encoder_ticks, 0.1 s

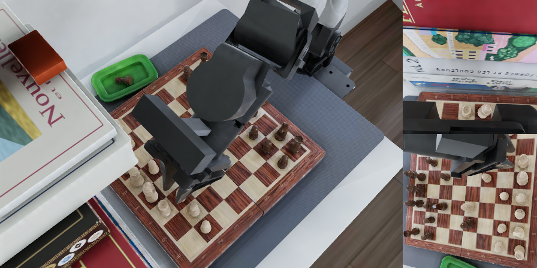R joints 13 77 40 -1 10 7, 354 58 67, 79 1 -61, 2 -100 1, 22. Camera 438 209 573, -30 -34 -89, -75 66 -1
2200,2929,2506,2037,2165,2126,22

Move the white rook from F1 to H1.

2203,2922,2504,2047,2171,2130,22
